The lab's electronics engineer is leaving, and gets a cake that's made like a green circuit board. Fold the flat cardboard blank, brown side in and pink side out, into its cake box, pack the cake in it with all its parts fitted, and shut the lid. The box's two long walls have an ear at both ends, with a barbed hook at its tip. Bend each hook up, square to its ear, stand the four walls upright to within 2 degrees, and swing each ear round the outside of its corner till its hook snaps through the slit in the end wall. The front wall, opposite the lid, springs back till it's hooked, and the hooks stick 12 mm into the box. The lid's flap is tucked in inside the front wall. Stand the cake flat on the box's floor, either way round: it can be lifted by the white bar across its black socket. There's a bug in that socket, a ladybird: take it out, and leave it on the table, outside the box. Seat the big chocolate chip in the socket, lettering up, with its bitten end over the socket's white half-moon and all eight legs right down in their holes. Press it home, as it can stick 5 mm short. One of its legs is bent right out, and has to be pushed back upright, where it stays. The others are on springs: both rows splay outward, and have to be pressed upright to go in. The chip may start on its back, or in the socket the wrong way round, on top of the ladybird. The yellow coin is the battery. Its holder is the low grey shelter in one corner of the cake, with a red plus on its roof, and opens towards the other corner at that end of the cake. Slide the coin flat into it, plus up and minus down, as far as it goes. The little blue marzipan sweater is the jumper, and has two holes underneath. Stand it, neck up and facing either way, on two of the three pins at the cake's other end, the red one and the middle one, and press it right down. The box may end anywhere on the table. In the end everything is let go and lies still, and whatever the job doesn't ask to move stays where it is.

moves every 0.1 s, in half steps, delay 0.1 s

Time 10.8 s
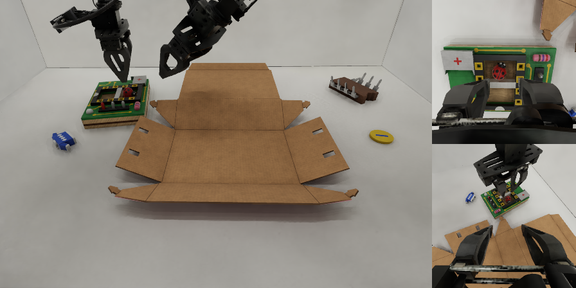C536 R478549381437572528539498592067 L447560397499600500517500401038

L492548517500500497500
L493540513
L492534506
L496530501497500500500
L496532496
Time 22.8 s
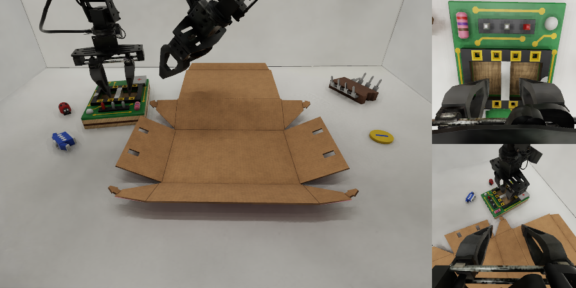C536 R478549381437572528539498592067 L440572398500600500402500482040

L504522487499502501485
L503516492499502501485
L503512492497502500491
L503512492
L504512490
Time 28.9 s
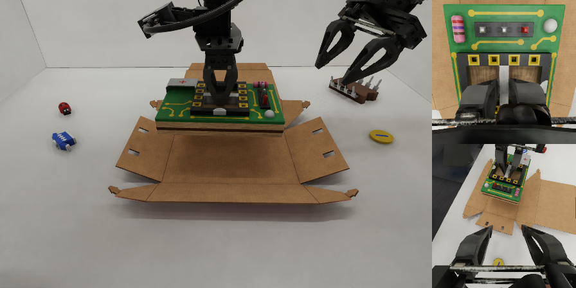C536 R550544360439577484474500597067 L505553348500600499499499400012

R500506500 L499566496
R501506499 L493554496
R501506499 L494530497
R500506500 L494514497
R501508499 L497498503500500503490
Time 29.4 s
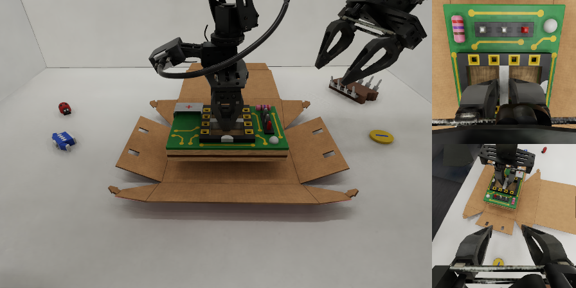C536 R550544360439577484474500597067 L505563348500600499500499400012

R500506500 L499490507501502501490
R500506500 L499492507
R501506499 L499492504
R501508499 L497492506
R500508500 L499492504
R501508499 L499492504
R501506499 L499492504
R501508499 L499492507
R500506500 L499494504
R501508499 L499492504
R503504500 L499492504
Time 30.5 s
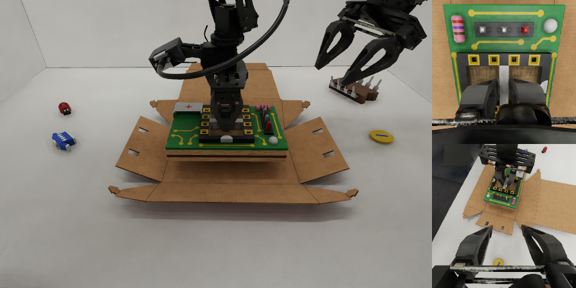C536 R550544360439577484474500597067 L505563348500600499499499400012

R501504499 L497494503
R501504499 L497492506
R501504499 L499492504
R501504499 L499492504
R501504499 L497494506
L499492504
L497494506
L500492506
L497492506
L500492506
L499494504
L499492504
L499494504
L497494506
L499492507
L497492506
L499492507
L499492504
L499500510
L497510514
L494524508497502503490
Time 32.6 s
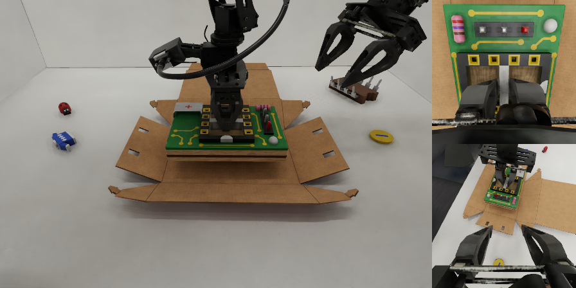C536 R551545360439577483474501597067 L505563348500600499499499400012

L493534504
L493532501
L496522501
L494522500
L493520499
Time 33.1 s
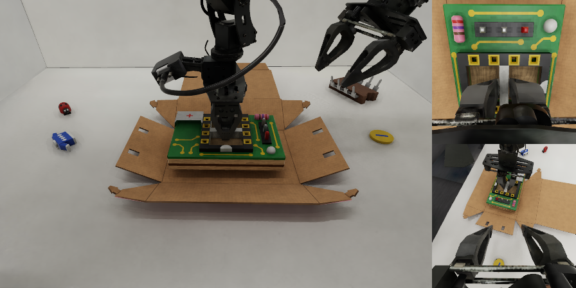C536 R551545360439577483474501597067 L505569349500600500499500400012

L493520499
L493518499
L493514499
L493512499
L493514499
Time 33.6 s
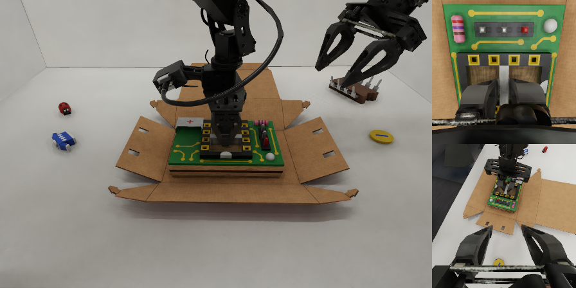C536 R551545360438577483474501597067 L505572349500600500499500400012

L493512499497502503514
L493508499
L493506499496500504496
L493506499496500504488
L493508499497500503492
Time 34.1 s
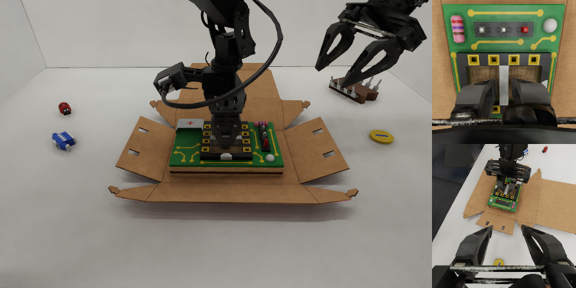C536 R551545360438577483474501597067 L505573349500600500498499400015

L493506499
L493506499
L493506499
L493508499496500504510
L493506499497500503510
L496506499497500503518
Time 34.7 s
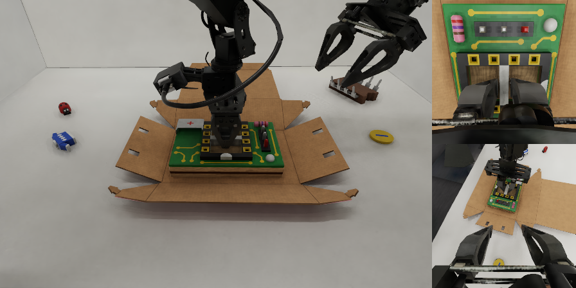C536 R551545360438577483474501597067 L505573349500600499498499400020

L496504499497500503513
L494506497497500503508
L494504500
L494506500
L496504499
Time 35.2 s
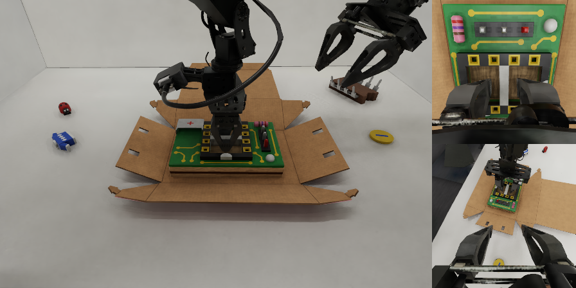C536 R551545360438577483474501597067 L505573349500600499499499400033

L496506499
L496504499
L496504499
L494504500
L496506499
L494506497
L494504500
L496504499
L494506500
L494506500
L493506499
L496506499
R513506507499510501500 L503476503500502503500
R524514513499520504500 L510450507503502500500
R552520533503542508500 L504410507
R575526547504560513500 L500384508
R592528558506574514500 L489388511487500496500
R599530565507580513500 L479404516475500492500
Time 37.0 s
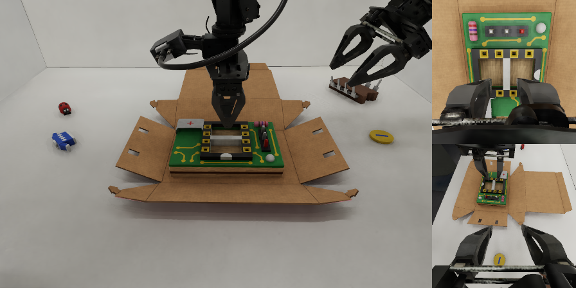C536 R562548369432573507507496600067 L506555349501600499497499400033

R599532565504582513500 L469434523459498479510
R600532564501584513500 L466456523448496470510
R602532565499586510500 L463466525449494458512
R603532564496588510500 L466468525453494448507
R600532567494588508500 L466468525463492438509
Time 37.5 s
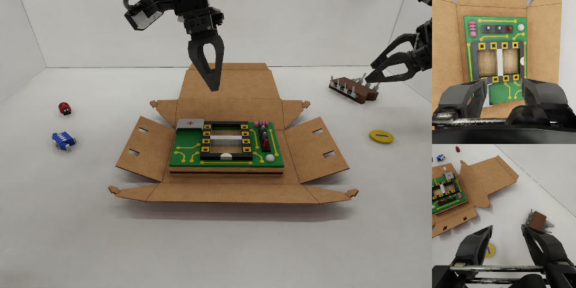C536 R585553385446568550565496576067 L499544354526591468493469405048

R599532565494588508500 L465470524470488434506
R566556558494562506500 L466464525484482428510
R538576552497538503500 L467458527494478424507
R510574538499516501500 L470458527504474425509
R493560527 L472458531511470429506
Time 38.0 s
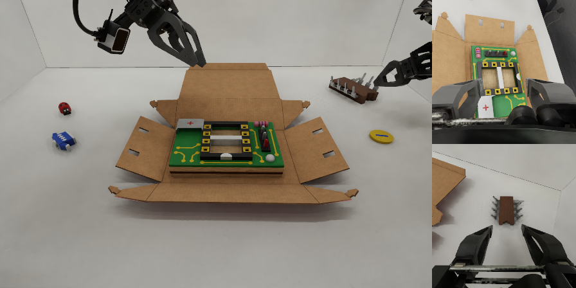C536 R599566396469568567591501542067 L492536361572562468484469406061

R489532514 L479468524511474446506
R492512508 L484478516510480462500
R494498503 L493486507506488477500
R497496500 L496492501500494489500
R496496501 L499500499496498496500
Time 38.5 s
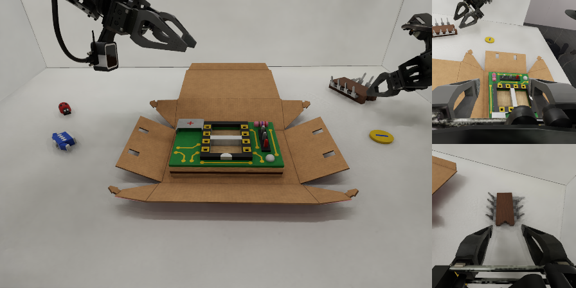C536 R599570398469568567591501541067 L489532365588543482489481402067

R496496501 L500506497
R496494501 L500506497
R496496501 L500504497
R496496501 L500502497
R496496501 L500504494
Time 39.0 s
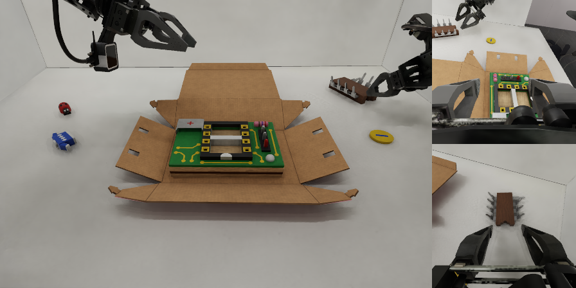C536 R599570397469568567591501541067 L489533365589543482490481402067

R497496500 L499504496
R496496501 L499504496
R497496500 L500504497
R497496500 L500502497
R497496500 L500502497
R496496501
R497496500 L500502497
R496496501 L500502497
R496496501
R497498500 L500502497
R497496500 L499502496
R493502504
R487508507503496500500 L500502497
R484524510
R484534510
R486528508 L500502497
R487524510
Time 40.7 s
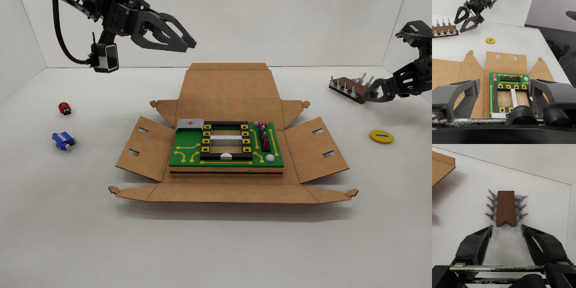C536 R597574398468567567590500543067 L489533365589543482490480402067

R489522511 L500502497
R487522510
R487514513
R487508516
R487502516499500499500
